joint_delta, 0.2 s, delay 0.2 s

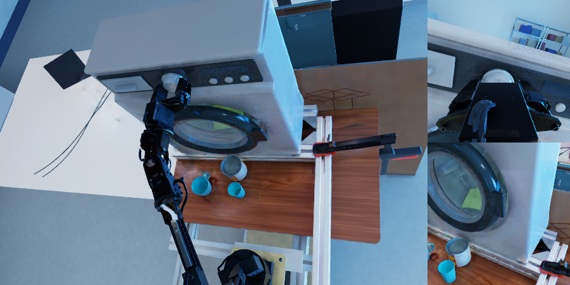R joints 34 -27 24 -88 31 72, 312 102 434, 100 4 0, 3 -97 26, 50. Camera 3 -250 918, 34 42 -84, 17 -91 -38

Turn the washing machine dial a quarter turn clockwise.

R501501500499498501450
